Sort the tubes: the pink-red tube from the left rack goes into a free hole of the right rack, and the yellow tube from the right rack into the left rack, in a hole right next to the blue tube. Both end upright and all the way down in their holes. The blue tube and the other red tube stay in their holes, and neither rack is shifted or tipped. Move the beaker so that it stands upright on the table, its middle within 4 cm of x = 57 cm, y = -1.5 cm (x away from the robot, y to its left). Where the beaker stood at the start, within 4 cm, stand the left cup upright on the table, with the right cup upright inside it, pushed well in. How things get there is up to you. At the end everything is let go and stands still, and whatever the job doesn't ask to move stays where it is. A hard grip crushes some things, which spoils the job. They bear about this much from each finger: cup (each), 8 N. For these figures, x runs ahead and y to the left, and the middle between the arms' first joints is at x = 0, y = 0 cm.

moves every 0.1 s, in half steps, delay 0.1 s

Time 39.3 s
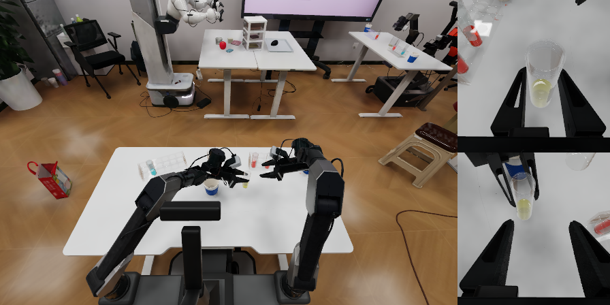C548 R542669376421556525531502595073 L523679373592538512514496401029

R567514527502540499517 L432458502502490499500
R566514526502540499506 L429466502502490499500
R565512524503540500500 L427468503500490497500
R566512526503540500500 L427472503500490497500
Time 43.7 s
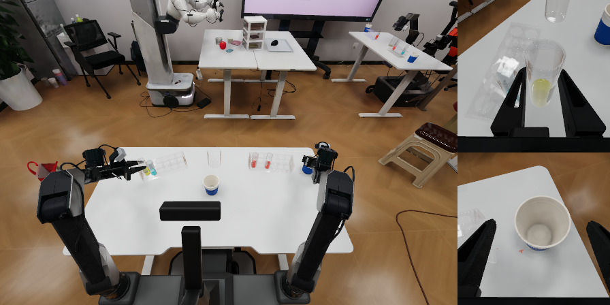C548 R611683405526550582595500470089 L409675382575535556560500420029

hold
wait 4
R501508502 L494502505500500500507
R504516505 L489504512
R509534511 L480508522
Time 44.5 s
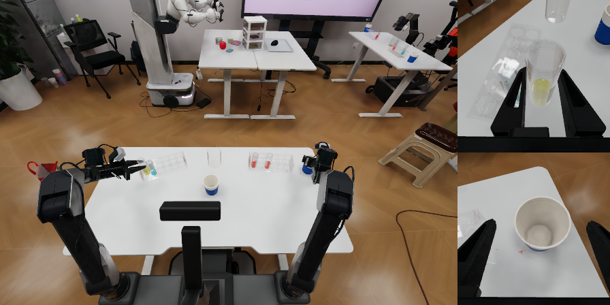C548 R611683406526550583595500470089 L408674383575535556559500420029

R513546515 L473512530
R515552524 L469514534
R514550530 L470514533
R512532527500500500495 L473516530
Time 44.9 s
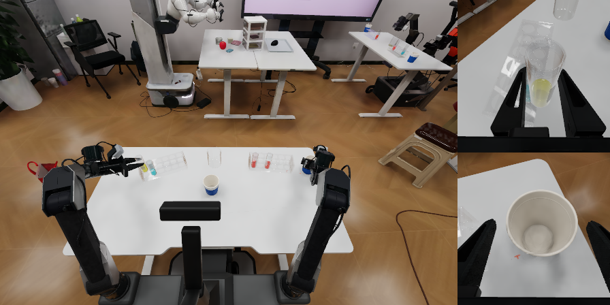C548 R613692409527551582595500469089 L403677389575535556559500420029

R508518519500500500495 L476520528
R506506510500500500494 L486530517
R504498505502500499494 L495538507
R501496502502500499494 L501542502
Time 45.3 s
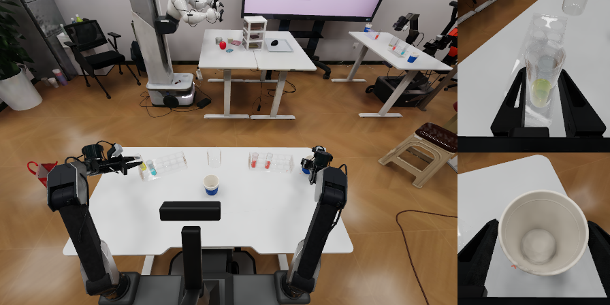C548 R614696412526551582595500469082 L399681393575535556560500420029

R501496502500500500494 L502546499
R500496500500500500495 L502542499
L502538499
L502530499
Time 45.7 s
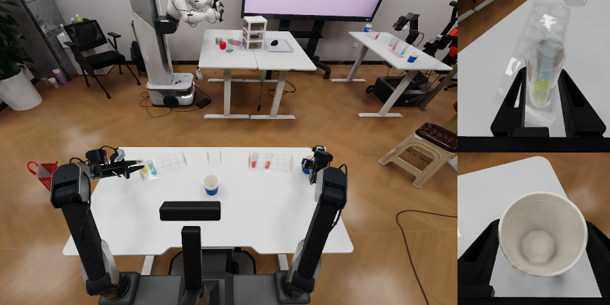C548 R614696413527551582595500469077 L399689393576534556559500420029

L502526499
R500490500 L502520499
R500482500 L502520499
R501462502 L502518499
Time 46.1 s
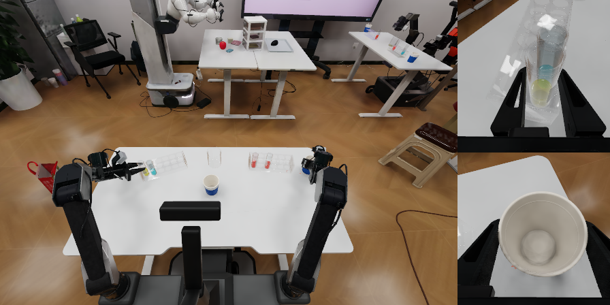C548 R614695412526552581595500469077 L399693393576534556559501419029

R501452502 L503516500
R501458502 L502512499
R501466502 L502510499
R503472500 L502510499
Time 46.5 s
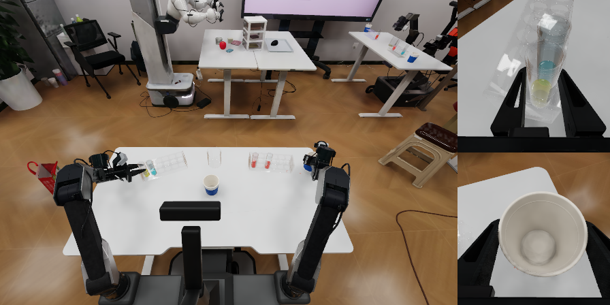C548 R614689413527551582595500469077 L399695393576534556559500420029

R503474500 L503510500
R503474500 L502510499
R500478500 L502510499
R500486500 L502510499
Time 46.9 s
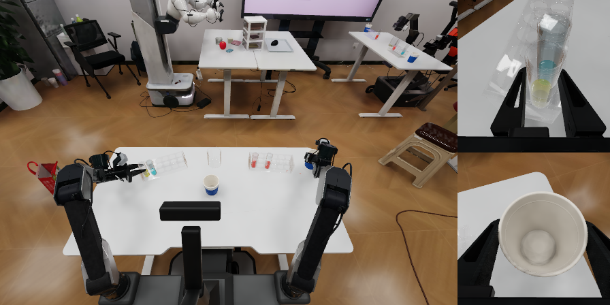C548 R615685413527551582595500469077 L399695394576534556559501419029

R501486502 L502510499
R501484502 L502510499
R500482500 L502510499
R500486500 L502510499
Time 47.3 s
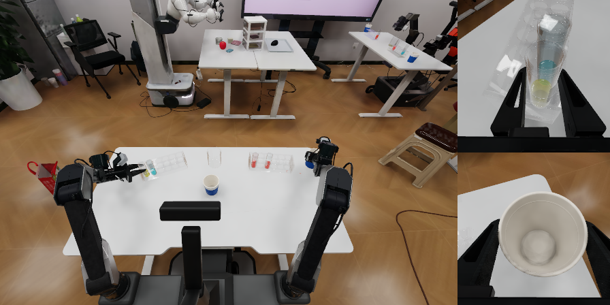C548 R615682413527551582595500469077 L399695394576534556559501419029

R500492500 L500510497
L500510497
L502508499
L499508498
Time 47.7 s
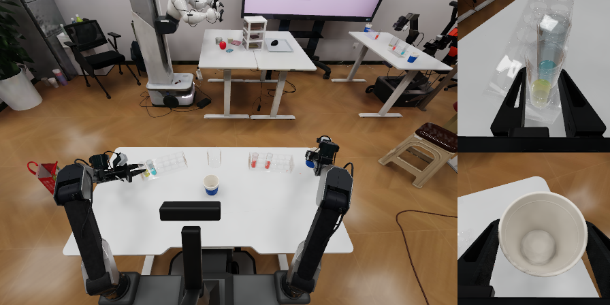C548 R615681413527551582595500469077 L399695394576533556559502419029

L499508498
L502508499
L499508498
L499508498
L500508500
R492494496500496500500 L499508498497498503514
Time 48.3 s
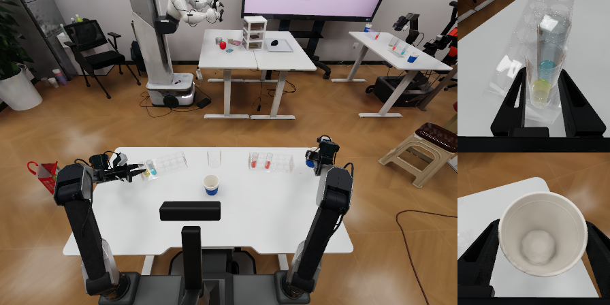C548 R615681413527551582595500469077 L399695394576533556559502419029

R481488493500494500500 L499508498497498503513
R460476487500488500500 L496486493502502499507
R443470482500480500500 L489474491
R432466481500478500500 L476458484
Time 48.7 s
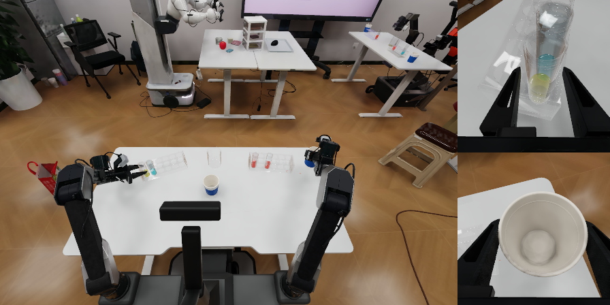C548 R609677410520551584597500477077 L398697392575536555560498420041

R434468480500478500500 L462444480
R431472480500478500500 L456432479506498500500
R430476478497478500500 L458432481
R427478478497478500500 L459434479507500502500
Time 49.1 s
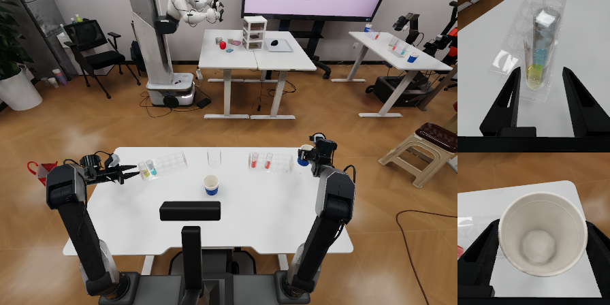C548 R596671406508551586600500491077 L392689386575536555560497420041

R428480479500478500500 L459436479507500502500
R425484479500478500500 L467446486
R425488479500478500500 L477456491
R422492479500476500500 L489470496
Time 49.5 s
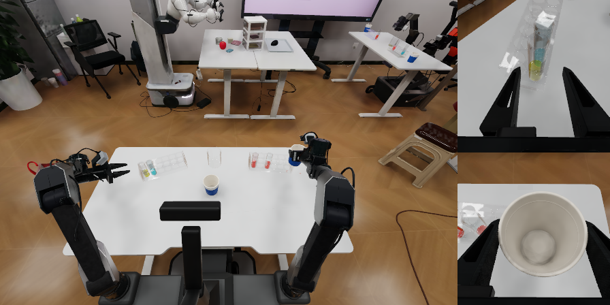C548 R584667403497551586600500504077 L386682383575536555559498420041

R425496479498478501500 L493480501
R425500479497478500500 L497484503
R424502480499478498500 L497484503
R422504479500478500500 L497484503
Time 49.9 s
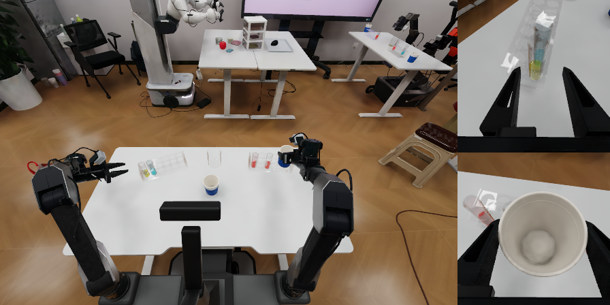C548 R570666399484551584598500519077 L385681382575536555560498420041

R422506479498478501500 L497484503
R422506479500478500500 L498490501
R422504479500476500500 L500494500
R422506479499476498500
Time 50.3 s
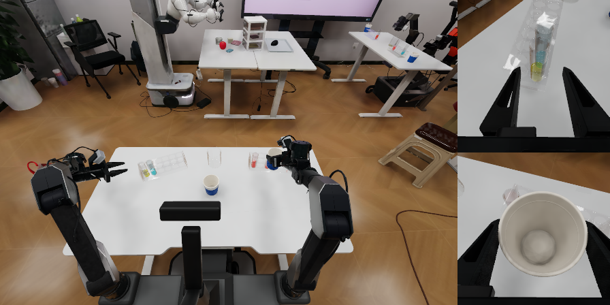C548 R553666395470551580594501535077 L385680383575535556559500420041

R424504480499478498500
R422504479498478501500
R424504478498478501500
R428504479499480498500
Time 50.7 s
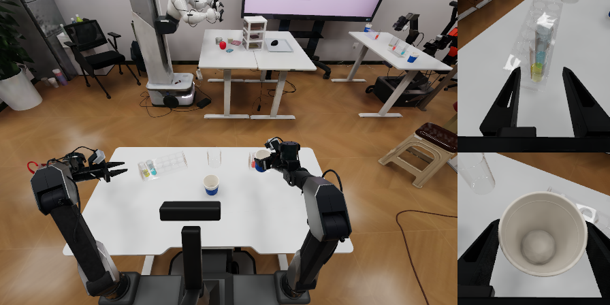C548 R541666392460551576589501546077 L385679383575535556559500420041

R429504481499480498500
R440504485500482500500
R450504487500484500500
R458506491499488498500
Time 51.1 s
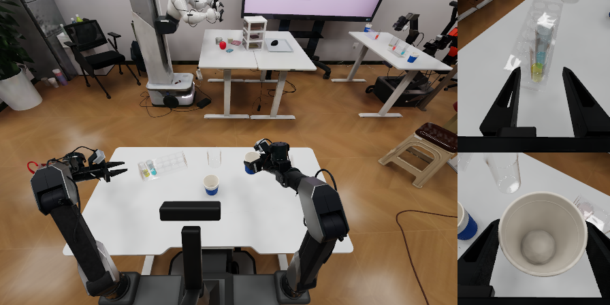C548 R529666388451552570582501557077 L385679383575535556559500420041

R462504492500490500500
R468502493500492500500
R474504493500492500500
R478502495500494500500
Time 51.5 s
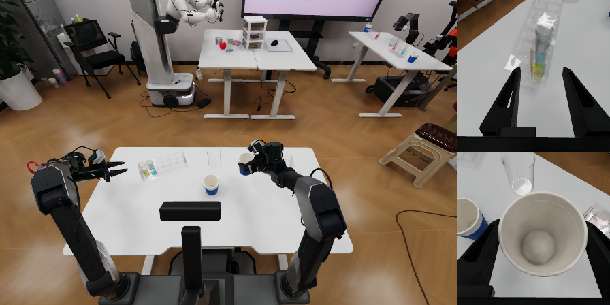C548 R522667387447552567579501562077 L385679383575535556559500420041

R481504495499494498500
R486502496
R487504497
R485504497500496500500
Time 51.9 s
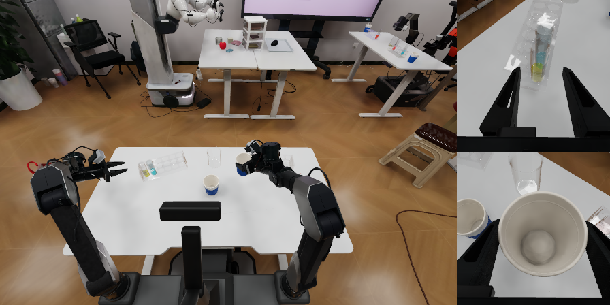C548 R520666386445552566577500564077 L385679383575535556559500420041

R481504495500494500500
R483504496
R487502497
R493502498
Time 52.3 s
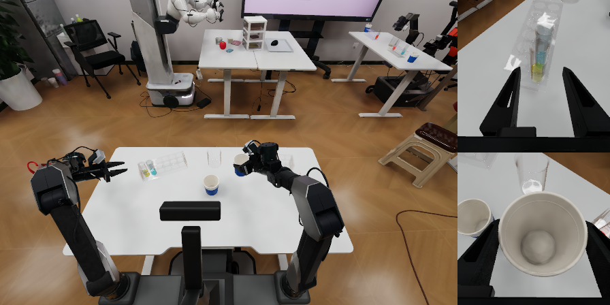C548 R517667385444552564575500566077 L385679383575535556559500420041

R497502500
R497502500
R497502500
R497502500
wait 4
R492500499
R483500496
R463502490498498501500
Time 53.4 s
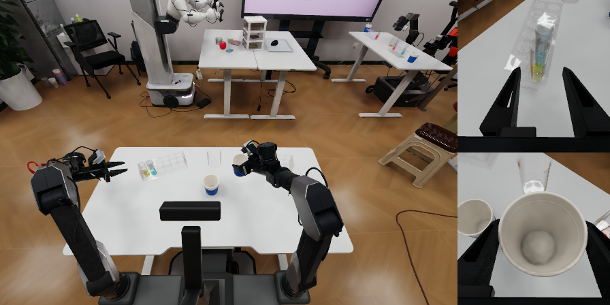C548 R516667385444552564575500566077 L385679383575535556559500420041

R447502487
R436504483
R432502481
R431502480
